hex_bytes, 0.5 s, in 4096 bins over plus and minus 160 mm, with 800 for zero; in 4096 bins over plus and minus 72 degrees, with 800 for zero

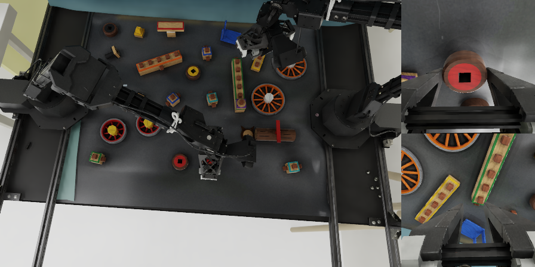R 175 650 427, 0 100 0, -93 0 -37, 24. L 33 780 143, -1 100 0, -7 0 -100, 51. Camera 811, 1 96 27, 100 -1 0

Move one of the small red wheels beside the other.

800800800800800800A077C97FF9298027E080ADF8
